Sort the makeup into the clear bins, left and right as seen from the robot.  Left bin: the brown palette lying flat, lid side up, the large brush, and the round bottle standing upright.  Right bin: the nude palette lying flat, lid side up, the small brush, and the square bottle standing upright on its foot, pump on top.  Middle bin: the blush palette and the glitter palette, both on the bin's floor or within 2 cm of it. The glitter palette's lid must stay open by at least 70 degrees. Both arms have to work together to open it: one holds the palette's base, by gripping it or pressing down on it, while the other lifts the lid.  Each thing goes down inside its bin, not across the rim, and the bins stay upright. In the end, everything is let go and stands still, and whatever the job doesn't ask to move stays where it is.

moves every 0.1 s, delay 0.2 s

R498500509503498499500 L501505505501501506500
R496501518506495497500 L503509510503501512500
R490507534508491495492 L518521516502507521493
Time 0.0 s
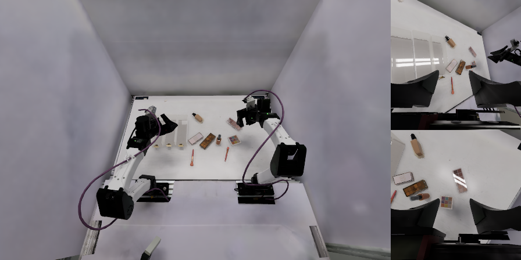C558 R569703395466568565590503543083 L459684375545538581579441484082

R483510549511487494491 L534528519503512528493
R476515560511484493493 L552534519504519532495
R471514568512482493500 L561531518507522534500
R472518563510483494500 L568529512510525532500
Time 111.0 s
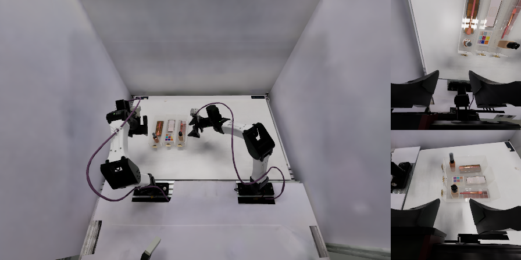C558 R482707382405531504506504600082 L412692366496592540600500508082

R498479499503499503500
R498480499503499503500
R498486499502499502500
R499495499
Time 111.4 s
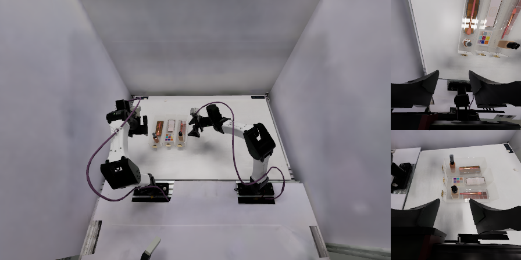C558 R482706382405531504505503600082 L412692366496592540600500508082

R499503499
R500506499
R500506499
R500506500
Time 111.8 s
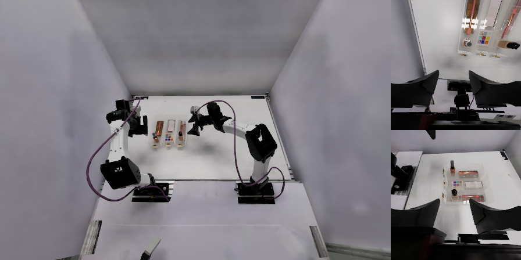C558 R481700382404528504504500600082 L412692366496592540600500508082

R500505500
R500505500
R500505500
R500505500
R500505500
R500504500
R500504500
R500504500
R500504500
R500504500
R500504500
R500504500
R500503500
R500502500
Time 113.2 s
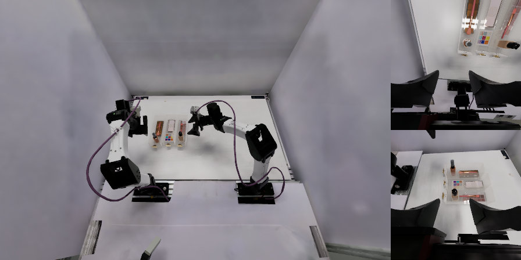C558 R482701382404529504504501600082 L412692366496592540600500508082

hold
hold
hold
hold
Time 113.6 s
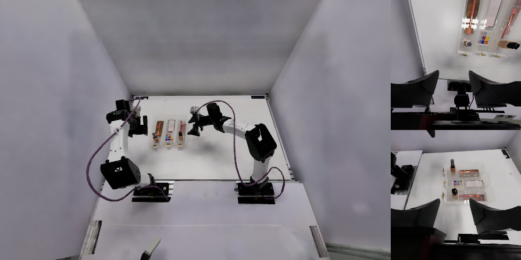C558 R482701382404529504504501600082 L412692366496592540600500508082

hold
hold
hold
hold
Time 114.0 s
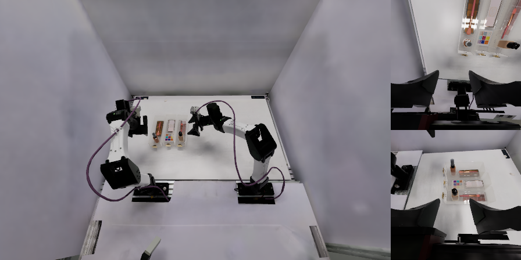C558 R482701382404529504504501600082 L412692366496592540600500508082

done
